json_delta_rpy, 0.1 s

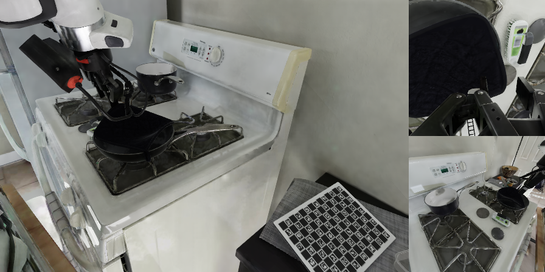R 345 74 168, 28 32 -91, -6 95 31, 40. Camera 72 -467 409, 66 54 -53, 65 -76 4

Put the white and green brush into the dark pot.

{"arm": {"position": {"x": 0.7, "y": 12.3, "z": -2.6}, "rotation": {"roll": -2.4, "pitch": 0.6, "yaw": 0.0}}}
